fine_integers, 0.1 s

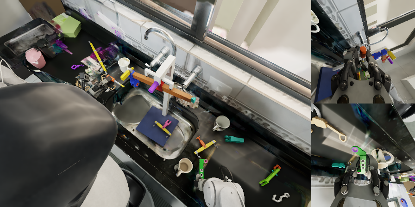R 305 -310 88, 15 12 -98, -58 82 2, 18. L 402 323 201, 95 -20 25, -30 -24 92, 16. Camera 149 -174 931, 35 28 -89, 62 -78 0
30532,-31009,8830,-8929,28246,1123,1762,40212,32337,20067,12589,7324,13940,1647

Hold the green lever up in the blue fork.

31162,-28888,9863,-8652,27846,1530,0,40661,32692,20476,12082,7229,13909,0
